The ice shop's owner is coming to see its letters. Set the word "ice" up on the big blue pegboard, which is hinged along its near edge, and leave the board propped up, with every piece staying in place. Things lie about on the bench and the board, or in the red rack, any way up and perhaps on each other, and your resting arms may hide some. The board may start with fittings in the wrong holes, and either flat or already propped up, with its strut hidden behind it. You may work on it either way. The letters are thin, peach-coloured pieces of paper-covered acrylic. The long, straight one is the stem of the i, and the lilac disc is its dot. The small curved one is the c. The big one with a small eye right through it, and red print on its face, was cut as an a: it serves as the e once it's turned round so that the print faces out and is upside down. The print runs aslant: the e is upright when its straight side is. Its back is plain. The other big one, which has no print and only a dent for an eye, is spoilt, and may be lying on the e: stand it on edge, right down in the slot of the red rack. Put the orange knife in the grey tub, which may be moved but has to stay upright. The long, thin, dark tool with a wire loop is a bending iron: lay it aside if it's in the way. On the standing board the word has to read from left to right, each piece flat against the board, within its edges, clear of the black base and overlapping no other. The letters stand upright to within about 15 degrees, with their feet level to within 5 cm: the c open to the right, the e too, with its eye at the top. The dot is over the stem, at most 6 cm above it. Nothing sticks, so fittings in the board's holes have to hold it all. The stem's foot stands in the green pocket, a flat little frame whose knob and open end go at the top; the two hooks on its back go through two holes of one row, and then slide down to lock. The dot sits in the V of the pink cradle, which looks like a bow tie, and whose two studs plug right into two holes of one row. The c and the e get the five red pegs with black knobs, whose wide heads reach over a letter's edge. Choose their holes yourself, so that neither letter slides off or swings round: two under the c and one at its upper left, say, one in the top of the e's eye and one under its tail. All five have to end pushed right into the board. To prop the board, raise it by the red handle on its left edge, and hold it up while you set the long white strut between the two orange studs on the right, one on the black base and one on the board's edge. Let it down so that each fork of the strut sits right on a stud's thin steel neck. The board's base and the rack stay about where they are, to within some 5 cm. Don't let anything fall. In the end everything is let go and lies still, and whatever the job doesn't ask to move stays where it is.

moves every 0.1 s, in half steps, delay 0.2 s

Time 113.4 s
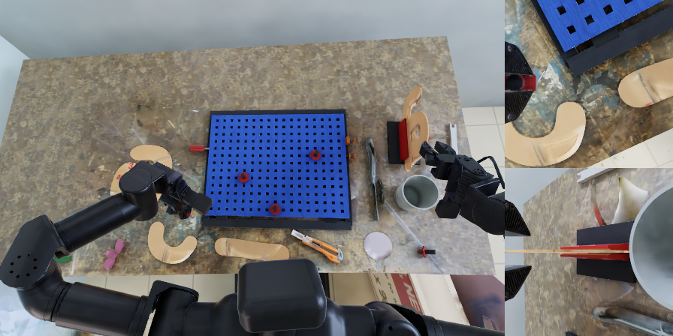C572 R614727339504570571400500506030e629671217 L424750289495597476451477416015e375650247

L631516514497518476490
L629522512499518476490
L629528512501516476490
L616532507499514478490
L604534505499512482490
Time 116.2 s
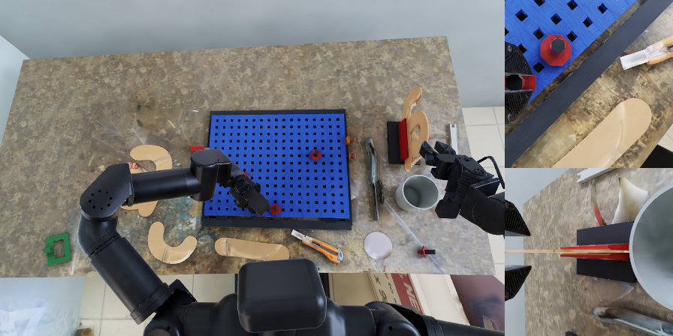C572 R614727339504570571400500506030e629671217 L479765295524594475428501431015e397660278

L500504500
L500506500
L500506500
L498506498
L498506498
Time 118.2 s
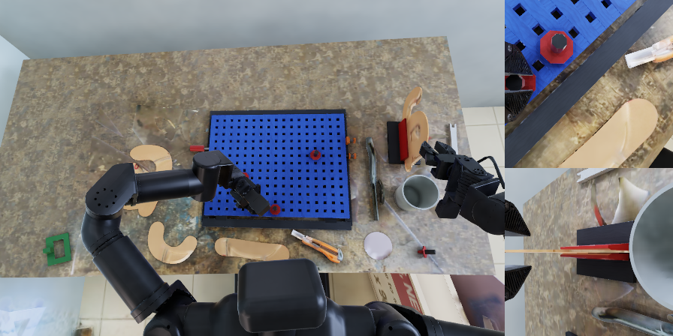C572 R614727339504570571400500506030e629671217 L479769295524594475428500431015e398662279

hold
hold
L500500500500500500522
L500500500500500500522
L500500500500500500519
L500500500500500500508
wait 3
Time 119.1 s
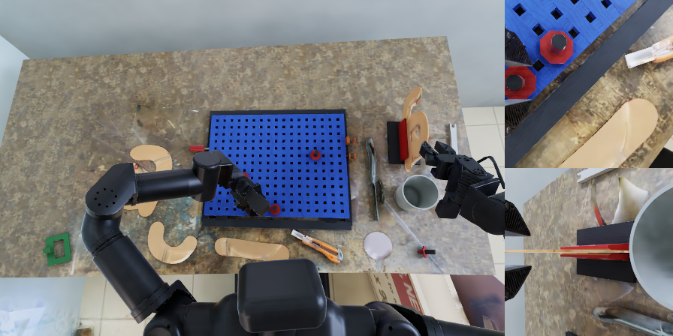C572 R614727339504570571400500506030e629671217 L479769295524594475428501431035e398662278

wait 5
L494482504
L490464510
L481456521500490496507
L473460527498480492507
L458474534495466488505
L450486540495458486500
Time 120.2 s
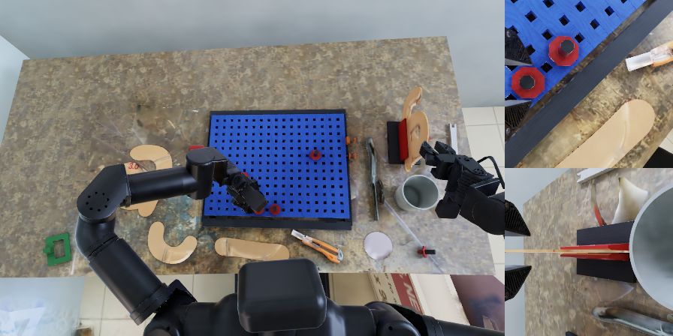C572 R614727339504570571400500506030e629671217 L476763297528593476432501427040e393661274

L440494543493452484500
L438494543493452482500
L426494550495442478500
L416496554495434476500
L404500555495428474500
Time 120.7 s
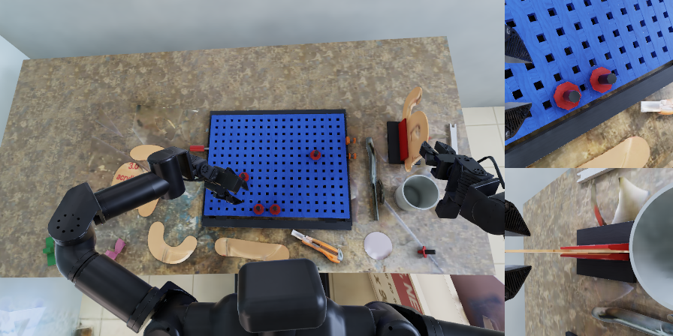C572 R614727339504570571400500506030e629671217 L463760308550586488467505406041e379665259

L400500553495428474500
L396502547497430476500
L396504545499430476500
L392506537499430476500
L387508531499428478500
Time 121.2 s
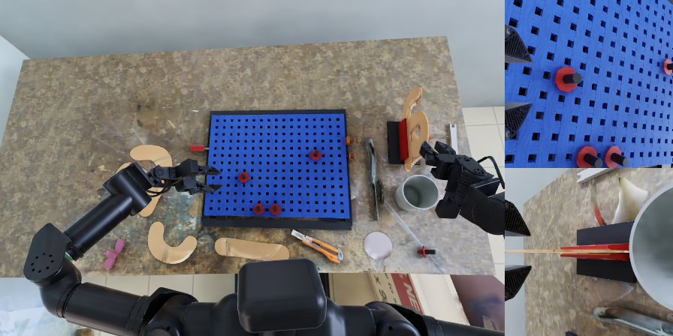C572 R614727339504570571400500506030e629671217 L439759323565573523529504405041e368673237

L387506525501428480500
L387506517501430482500
L382506508499430482500
L380504504499428484500
L378502496499428486500
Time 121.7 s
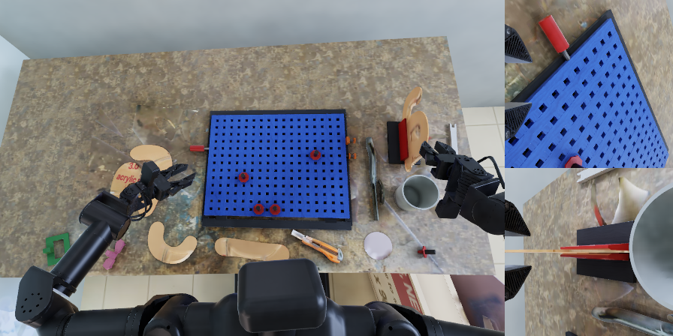C572 R614727339504570571400500506030e629671217 L411760330549562562581495441041e366680215

L379500490499430488500
L375498480498430490500
L375496472496430490500
L372494464494430490500
L372496458492430490500
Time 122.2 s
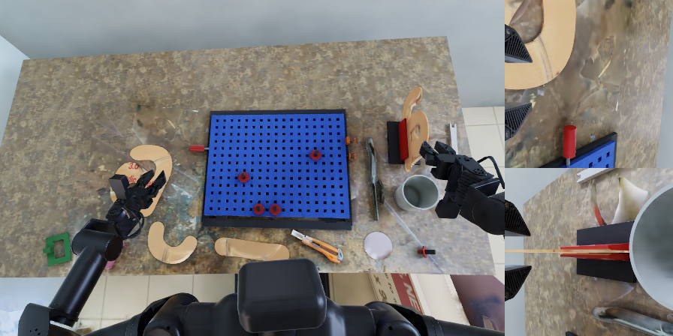C572 R614727339504570571400500506030e629671217 L378761327507561579599486502041e368685199

L375496448490432492500
L379494442490434494500
L383494435490436494500
L385496431490438492500
L388496425490440492500e512526491
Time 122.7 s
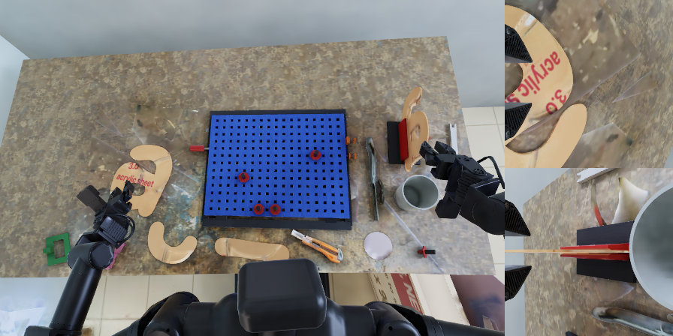C572 R614727339504570571400500506030e629671217 L346761312465569563578485560041e371690191

L388496421490440494500e510528498
L396496419490440492500
L398496415490440492500
L400494411490442494500
L404492408492444494500
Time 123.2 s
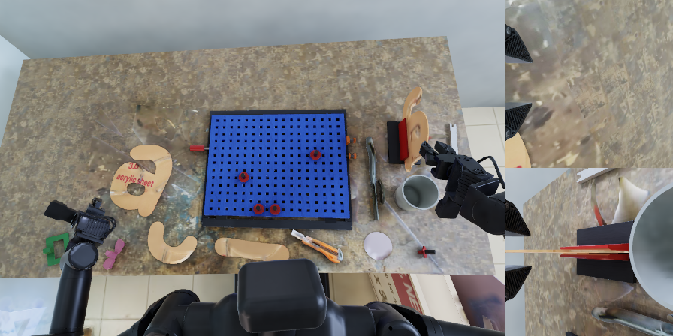C572 R614727339504570571400500506030e629671217 L318761290444578528534491593041e373693190

L407492404494444494500
L409492402494442496500
L411490402494442496500
L415490400494444496500
L449494442496468498500
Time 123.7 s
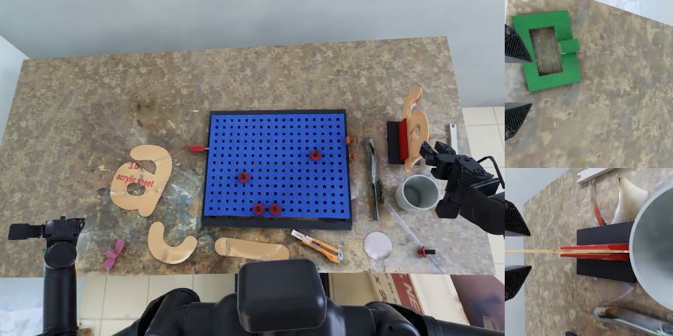C572 R614727339504570571400500506030e629671217 L295760264442581491483498599041e372694194

L485498487500490500500
L502500504
hold
hold
hold
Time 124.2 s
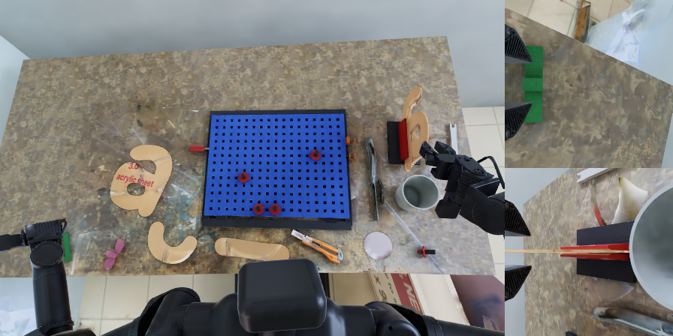C572 R614727339504570571400500506030e629671217 L288759257444581482469500595041e370693198

L488524499
L476546497
L474546493
L478534495
L484522497
L488516497
L494508500500500500460
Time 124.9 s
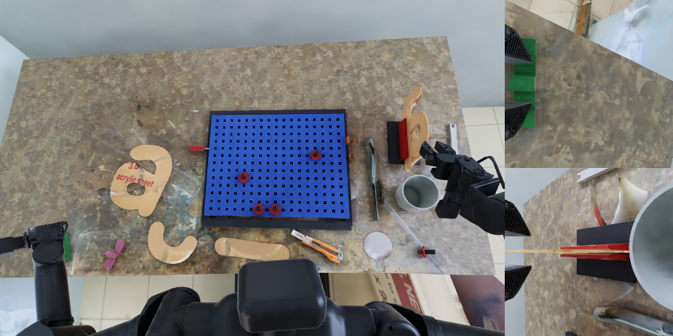C572 R614727339504570571400500506030e629671217 L283768255444581482469500595041e369693201

L498502502500500500460
L500498504500500500468
L500500502500500500486
L500500502500500500485
L498500500500500500485
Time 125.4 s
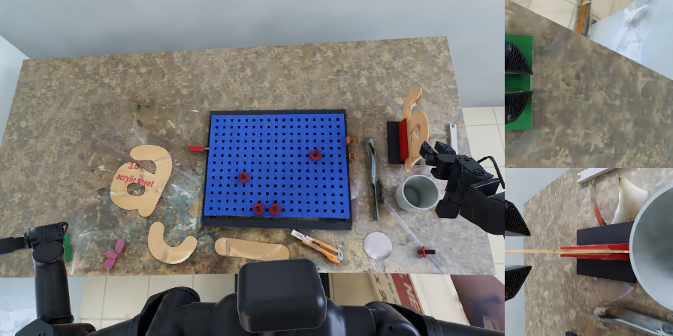C572 R614727339504570571400500506030e629671217 L282769255444581482469500595016e369693202

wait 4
L502472504
L502442504
L529430523500512498490
L560434535498522494490
L588448550496530490490
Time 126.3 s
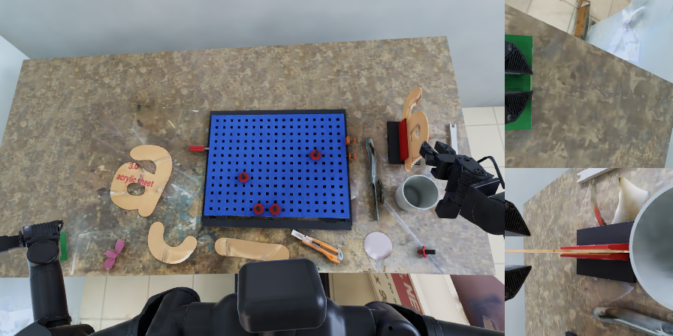C572 R614727339504570571400500506030e629671217 L285760257445582483472501596016e369692200

L603460557494536490490
L613472561494542490490
L615478559494542490490e499474482
L617484553494542490490e495468488
L619488550490544492490
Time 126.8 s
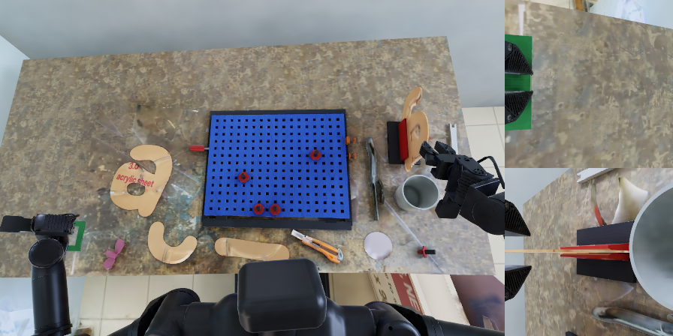C572 R614727339504570571400500506030e629671217 L311751272450586496504507600016e370690194

L622492548490544492490
L623490552494544494490
L625492550494544494490e489468517
L624494548494544492490e485462525
L626498544492544494490
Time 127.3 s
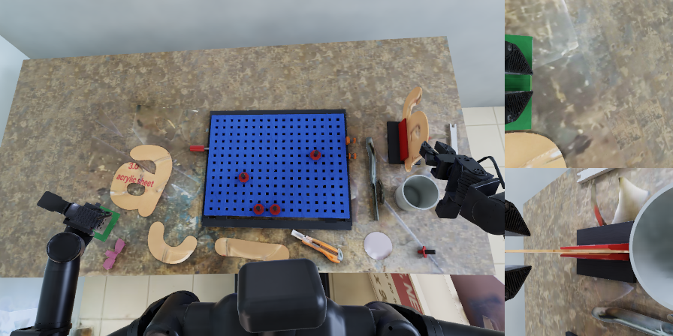C572 R614727339504570571400500506030e629671217 L342749285457590509542512590016e369685196

L626498542494542494490
L628498544496542494490
L628500542496542494490
L632500540498544494490
L632502540500544494490
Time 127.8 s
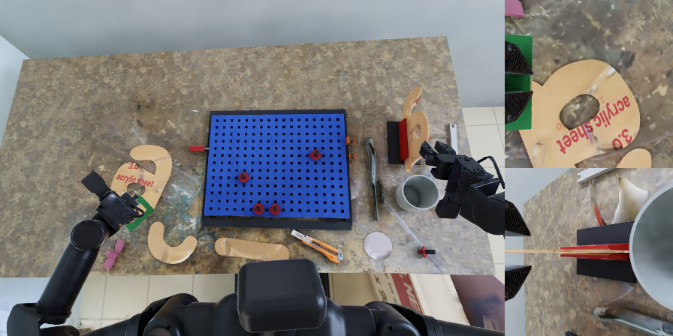C572 R614727339504570571400500506030e629671217 L373748296467593518572512568016e366680206

L632506536500542492490
L632508534500542494490
L632512532502542494490
L632518530502542494490
L629528526502540494490
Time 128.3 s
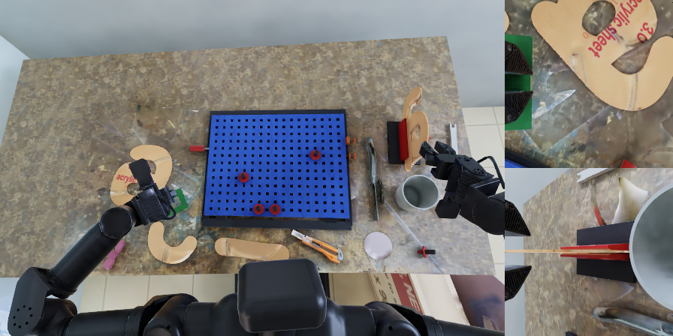C572 R614727339504570571400500506030e629671217 L406750305482594529592506537016e366676223

L629534524504538496490
L611536517502532496490
L593532510500528498490
L577530510502524498490
L577530510502524498490e525512557
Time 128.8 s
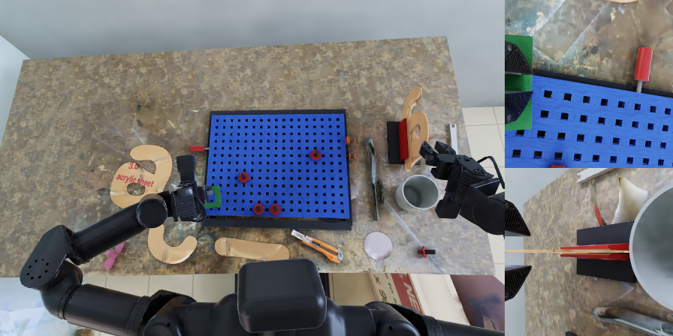C572 R614727339504570571400500506030e629671217 L435757311496594534600501509016e369673243

L546532504500514498490
L524534499500506498490
L504522498
L502510498
hold
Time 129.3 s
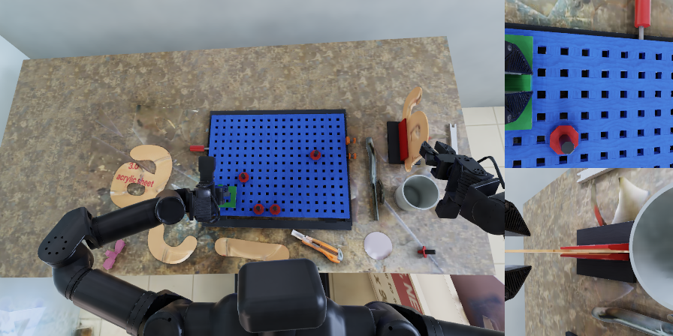C572 R614727339504570571400500506030e629671217 L445763313501593536600500498016e373674252

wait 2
L500500500
L500500496
L500500494
L500504496
L500504498
L500506498
L500506500
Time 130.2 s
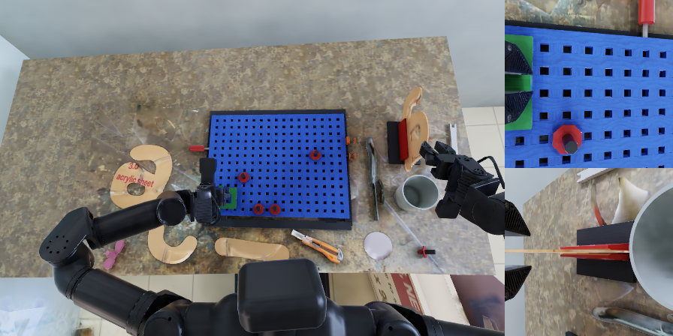C572 R614727339504570571400500506030e629671217 L445764312501593536600500498016e373675252

L500506500
L500504500
L500504500
L500506500
L500506500
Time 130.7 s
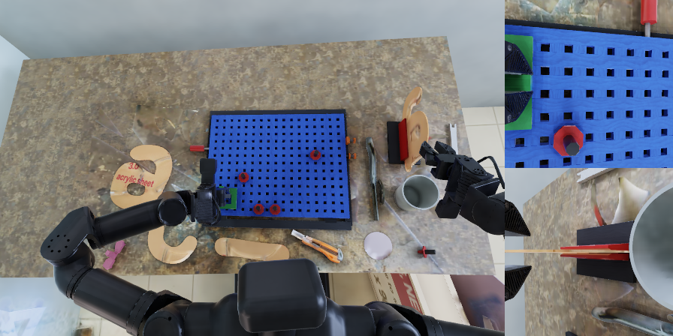C572 R614727339504570571400500506030e629671217 L445765312501593536600500498016e374675252

L500506498
L500506500
L500506500
L500506500
L500506500
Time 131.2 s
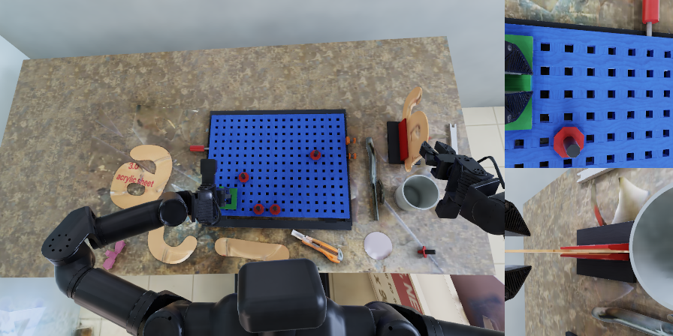C572 R614727339504570571400500506030e629671217 L445767312501593536600500498016e374676252

L500506500
hold
L500504500
L500504500
L500504500
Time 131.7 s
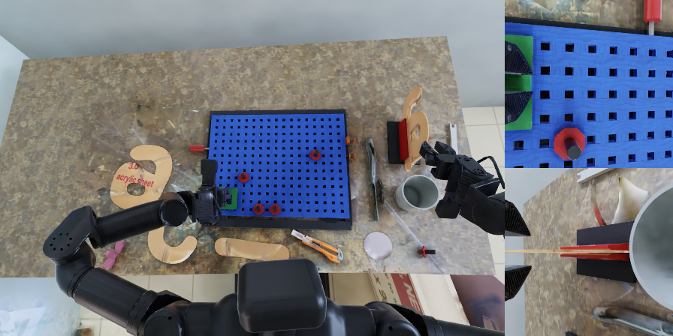C572 R614727339504570571400500506030e629671217 L445768312501593536600500498016e374676252

L500504500
L500506500
L500506500
L500506500
L500508498
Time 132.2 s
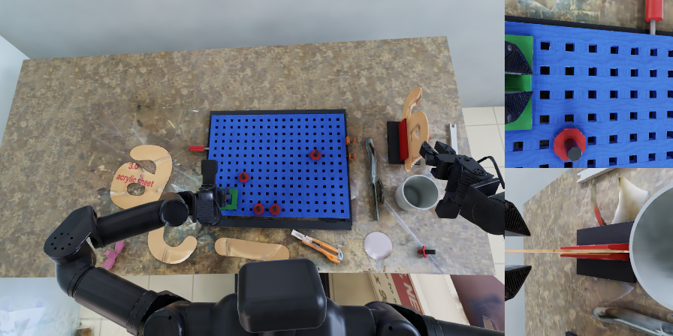C572 R614727339504570571400500506030e629671217 L445768312501593536600500498016e374676253

L500500500
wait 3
L500506492
L501510486496502500490
L501510482
L501508480
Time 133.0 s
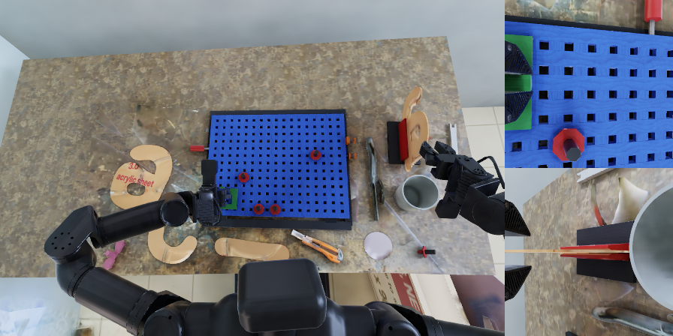C572 R614727339504570571400500506030e629671217 L445769312501593536600500498016e374677253

L501508476
L501508476
L501510480
L501508484
L501508484
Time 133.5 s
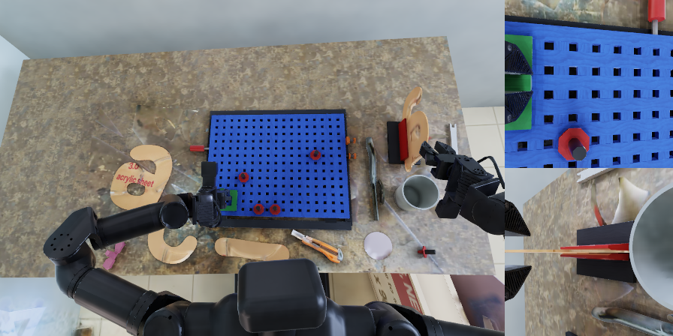C572 R614727339504570571400500506030e629671217 L445769311501593536600500498016e374677252

L499508484
L499510486
L501510486
L501508486
L501508486
L500506492498500500522
L500502500500500500522
L500502498500500500519
L502498502502500500508
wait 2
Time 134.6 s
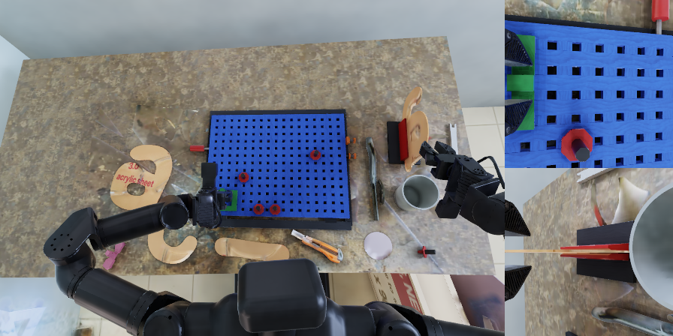C572 R614727339504570571400500506030e629671217 L445769310501593536600500498036e373677251

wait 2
L500480494
L499464488
L503458480498510502540
L509462474498518504540
L516476467496532506533
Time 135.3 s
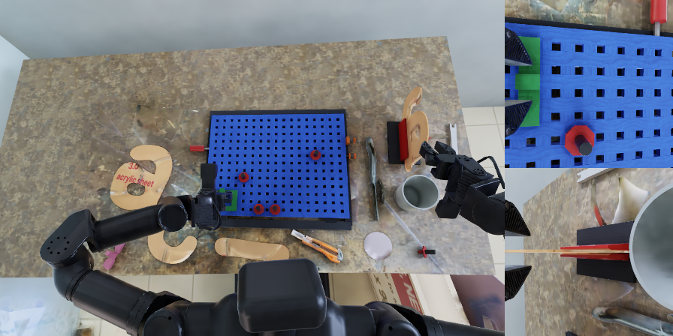C572 R614727339504570571400500506030e629671217 L446764306501594535600501493054e373675251

L524490459492544508514
L528496455492550508500
L528496453492554508500
L528496447490560510500
L531496440490564510500
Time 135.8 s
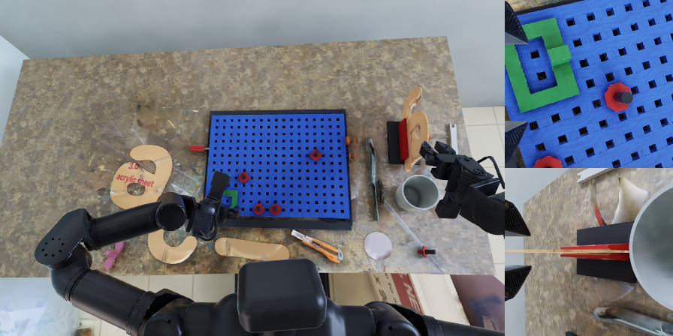C572 R614727339504570571400500506030e629671217 L451762295507596527590506457077e374672253

L531494438490566510500
L529496437488568511500
L527500437488568511500
L527502435489568513500
L525518431489570513500
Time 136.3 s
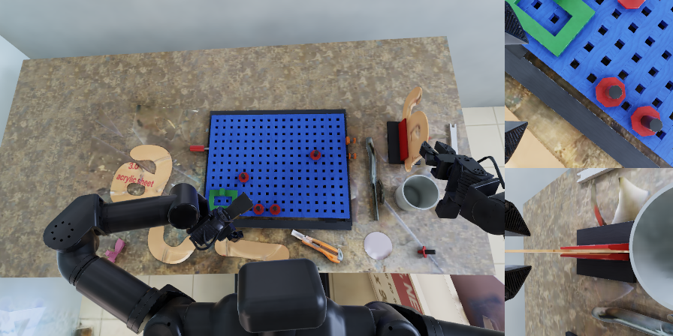C572 R614727339504570571400500506030e629671217 L458763278509599511551505414077e383668265

L523532431491570512500
L519552431493564512500e579518564
L517564435494560510500e583530560
L506560454494536508500
L501552472496516504500
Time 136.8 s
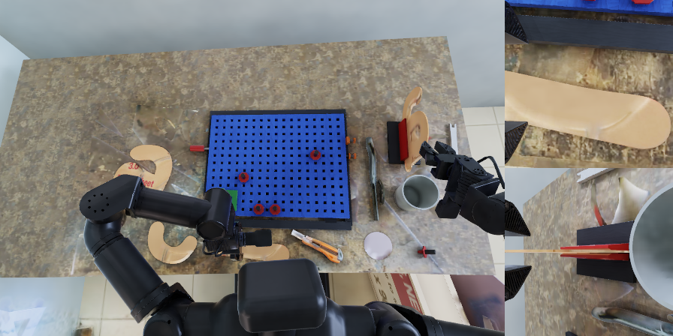C572 R614727339504570571400500506030e629671217 L463772263502600502496502400077e397669278

L500530490
L498510492
hold
hold
hold
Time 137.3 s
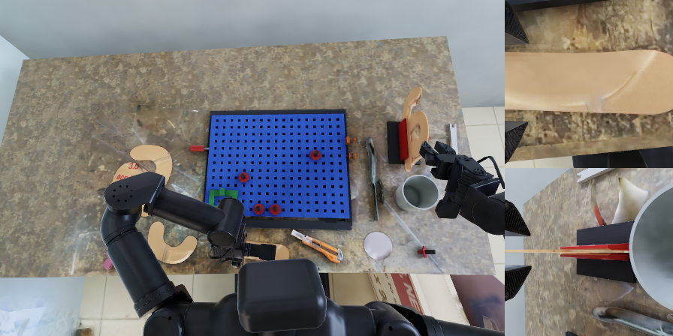C572 R614727339504570571400500506030e629671217 L464778260500600500488500401077e403674282

hold
L498502500
L498504500
L498506502
L498506500
L496506500
L496506500
L498506500e502492502
L498504500e502490502
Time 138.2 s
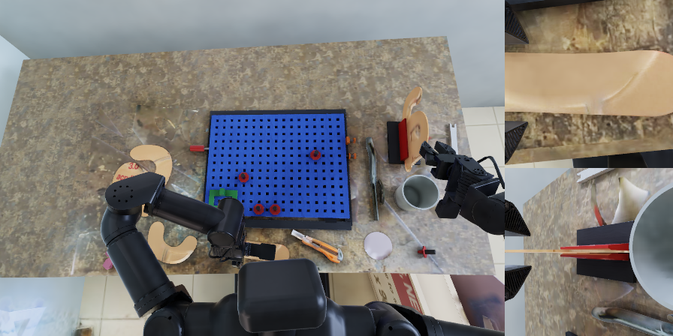C572 R614727339504570571400500506030e629671217 L463780260500600501488501401077e403675282

L498502502
L500504502
L500506500
L500506500
L500504498
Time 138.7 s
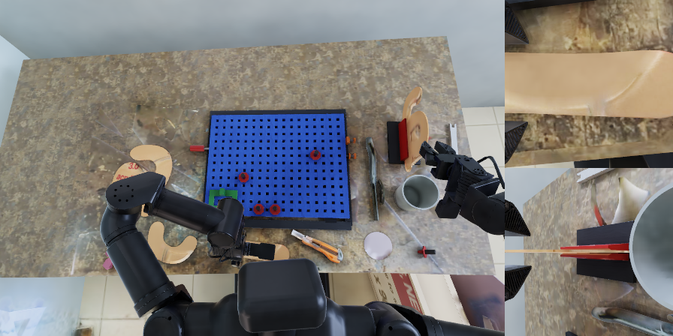C572 R614727339504570571400500506030e629671217 L463781261500600501488501401077e403674282

L502504498
L502504498
L500500500
hold
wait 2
L500496500
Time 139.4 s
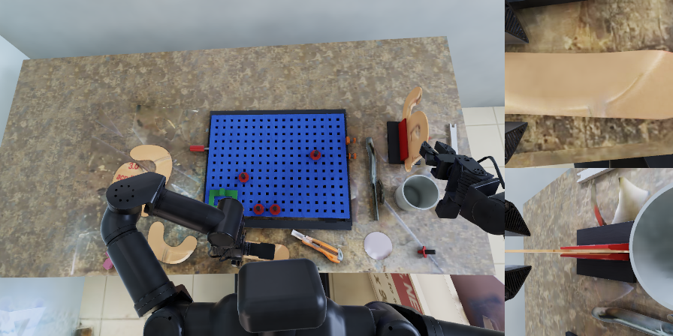C572 R614727339504570571400500506030e629671217 L463781261500600500488500401078e403675282

L500490500
L500492500500500500484
L502496502500500500484
L502498500500500500487
L502498500500500500495
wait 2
